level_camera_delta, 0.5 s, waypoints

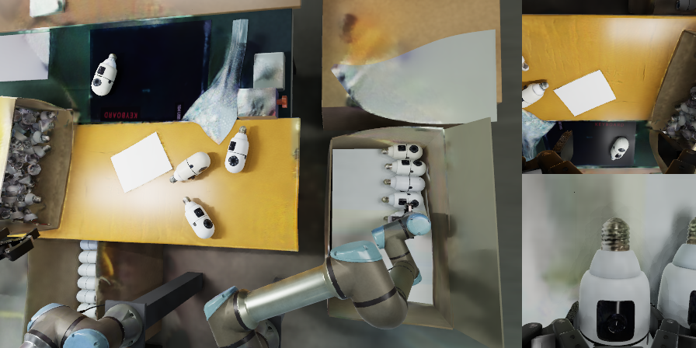R 327 1574 -97, 8 100 0, 0 0 100, 69. L -793 783 -91, 1 89 46, -100 0 2, 88. Camera 1192, -19 98 6, 98 19 0

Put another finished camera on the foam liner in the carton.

R500501499500500500515
